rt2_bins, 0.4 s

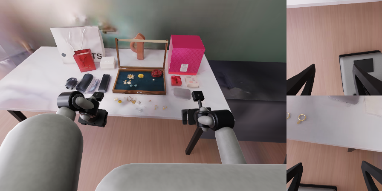R 481 -171 112, 64 6 -76, 10 -99 1, 89. L 431 270 123, 31 -4 -95, -14 -99 0, 56. Base. Camera 63 62 677, 70 1 -72, 1 -100 0

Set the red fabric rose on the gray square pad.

0 128 128 128 128 128 128 3 128 128 128 128 128 128 98 143 134 127
